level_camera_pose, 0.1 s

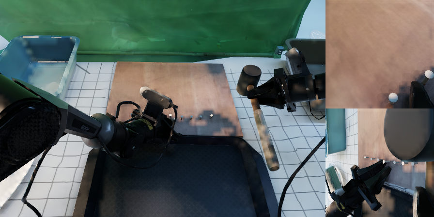R 246 407 418, -79 55 29, 57 82 0, 19. L 27 508 418, 45 56 70, 83 2 -55, 16. Camera 531, 2 74 67, 100 -3 0
R561602355421555529557582500019 L507627355545556570583502445016

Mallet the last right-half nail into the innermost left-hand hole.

R561602355421555529557582500000 L504620351546553571583502445015
